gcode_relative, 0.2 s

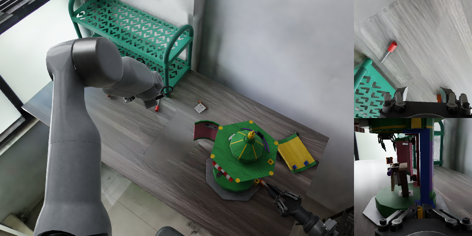R 509 -44 64, 30 93 -21, 95 -31 0, 12. L 544 565 116, 24 43 -87, -88 48 0, 63. Camera 62 53 1073, 43 28 -86, 54 -84 0

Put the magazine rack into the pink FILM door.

T1 G91 G1 X0.0 Y0.0 Z0.0 A0.0 B0.0 C0.0 S12.0
T2 G91 G1 X-0.2 Y13.4 Z-5.0 A-0.1 B-0.2 C-1.1 S63.7
